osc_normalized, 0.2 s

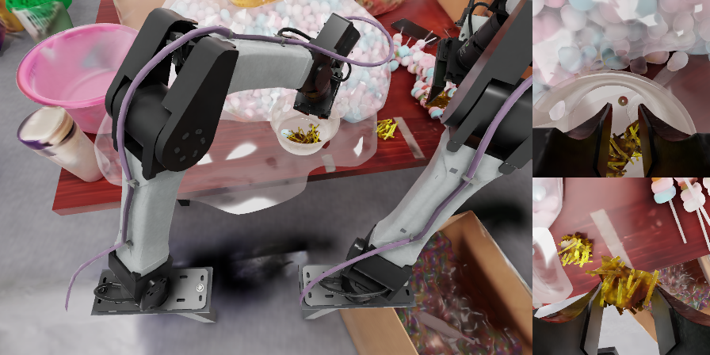R 352 -407 124, 31 -8 -95, -26 -96 -1, 47. L 384 -146 57, 55 -28 -79, -43 -90 2, 27. Camera -86 -12 564, 50 -2 -87, -3 -100 1

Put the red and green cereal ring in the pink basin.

[0.000, 0.000, 0.000, 0.000, 0.000, 0.000, 0.00, -0.004, 0.000, -0.036, 0.012, 0.009, 0.000, 0.38]
